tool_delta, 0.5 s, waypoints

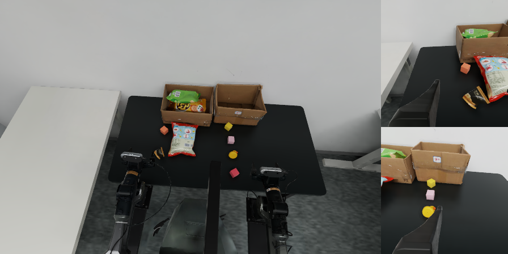R 373 900 323, 8 35 93, 100 -6 -6, 100. L -213 904 386, 9 36 93, 99 4 -11, 100. Camera 1110, 2 86 50, 100 -2 0

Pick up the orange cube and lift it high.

L514494533502481506495
